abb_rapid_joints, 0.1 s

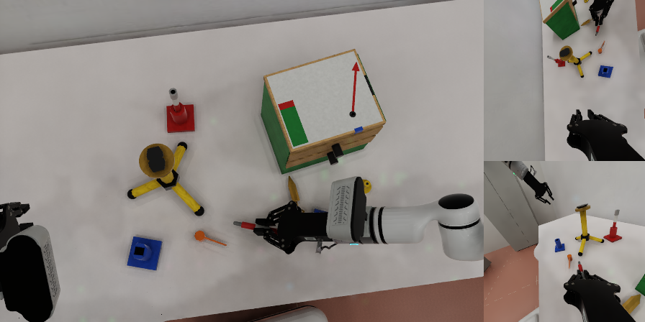R joints 25 88 18 67 -1 30 -127, 276 -47 57, 26 81 -53, 87 -43 -23, 10. L joints -23 -40 132 130 -48 -47 24, 344 295 233, 52 -8 -85, -84 12 -53, 22. Camera 171 13 935, 25 -6 -97, -23 -97 0
T_ROB_R: MoveAbsJ [25.1,88.2,18.0,66.7,-0.9,30.4,-127.3], vmax, fine, tool0;
T_ROB_R: g_MoveTo 10.4;
T_ROB_L: MoveAbsJ [-23.4,-40.1,132.1,129.7,-47.9,-47.2,24.5], vmax, fine, tool0;
T_ROB_L: g_MoveTo 22.2;

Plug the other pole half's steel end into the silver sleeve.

T_ROB_R: MoveAbsJ [28.7,85.5,16.2,71.8,3.5,24.8,-118.5], vmax, fine, tool0;
T_ROB_R: g_MoveTo 0.0;
